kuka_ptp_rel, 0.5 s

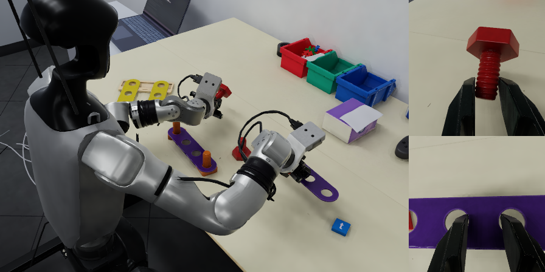R joints -46 -50 14 10 93 58 -46, 392 -219 81, 68 -2 -73, -12 -99 -8, 30. L joints -49 9 -25 22 -40 26 65, 437 134 65, 83 44 -35, 41 -90 -15, 21. Camera -188 -595 708, 49 61 -63, 78 -63 0

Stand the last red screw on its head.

R: GRIP(0.0)
L: PTP_REL {A1 -0.23, A2 -0.11, A3 -0.14, A4 0.20, A5 0.42, A6 0.29, A7 0.06}
L: GRIP(0.0)
